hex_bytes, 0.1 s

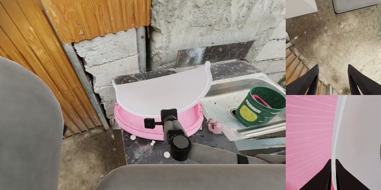R 112 564 403, 0 62 78, -10 -78 62, 6. L -332 489 235, 17 99 -4, -22 0 -97, 44. Base. Camera 663, 0 72 69, 100 1 0

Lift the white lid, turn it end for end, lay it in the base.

8237B18238237FA808FFF8008008008008008007F1800800800
